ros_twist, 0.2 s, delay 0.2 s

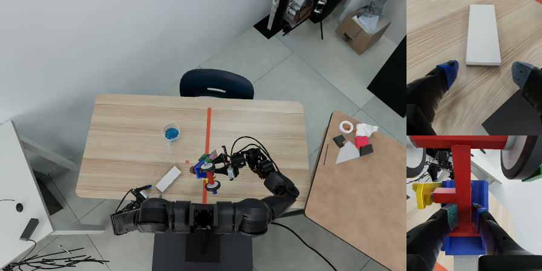R 213 -24 237, -23 96 -13, 72 26 65, 14. L 136 245 33, 68 -60 -41, -66 -75 0, 64. Camera -41 -6 1324, 35 1 -94, 2 -100 -1

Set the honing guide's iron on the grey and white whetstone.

right_twist: {linear: {x: 0.003, y: 0.002, z: 0.001}, angular: {x: -0.03, y: 0.01, z: 0.01}}
right_gripper: {position: 0.000}
left_twist: {linear: {x: 0.000, y: 0.000, z: 0.000}, angular: {x: 0.00, y: 0.00, z: 0.00}}
left_gripper: {position: 0.065}
